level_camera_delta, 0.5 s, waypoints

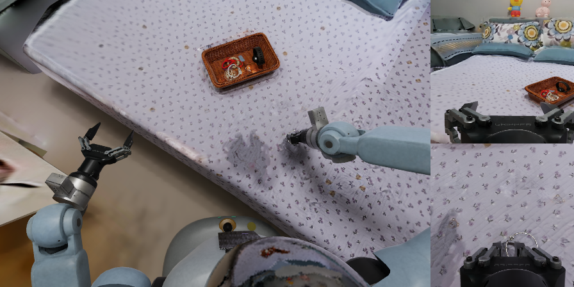R 286 875 334, -12 92 38, 95 0 31, 23. L -286 662 283, 25 26 93, 97 -3 -25, 104. Camera 926, 0 94 33, 100 0 0

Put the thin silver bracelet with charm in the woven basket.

R508504480499501500499
